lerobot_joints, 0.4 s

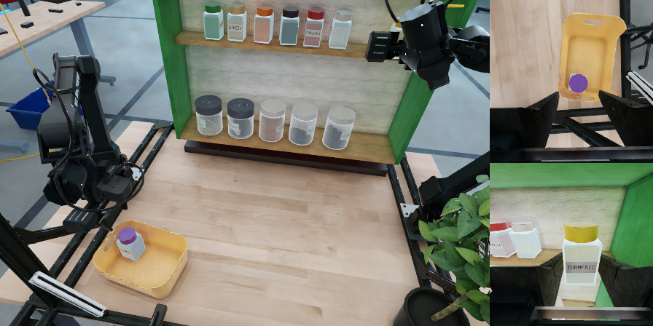R joints -5 64 86 -55 80 32, 185 -289 474, 99 6 -9, 6 -100 1, 44. L joints -66 76 58 -65 -12 -63, -202 338 147, -1 -24 -97, -100 6 0, 62. Camera -593 -34 717, 74 11 -66, 16 -99 1
{"right_j1.pos": -4.7, "right_j2.pos": 64.2, "right_j3.pos": 86.2, "right_j4.pos": -54.8, "right_j5.pos": 80.1, "right_j6.pos": 31.7, "right_grip.pos": 55, "left_j1.pos": -66.3, "left_j2.pos": 76.1, "left_j3.pos": 57.6, "left_j4.pos": -64.7, "left_j5.pos": -12.5, "left_j6.pos": -62.6, "left_grip.pos": 78}

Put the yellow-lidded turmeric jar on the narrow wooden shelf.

{"right_j1.pos": -6.9, "right_j2.pos": 66.0, "right_j3.pos": 86.8, "right_j4.pos": -52.5, "right_j5.pos": 81.8, "right_j6.pos": 31.2, "right_grip.pos": 32, "left_j1.pos": -68.8, "left_j2.pos": 76.4, "left_j3.pos": 55.4, "left_j4.pos": -62.3, "left_j5.pos": -14.7, "left_j6.pos": -65.9, "left_grip.pos": 77}
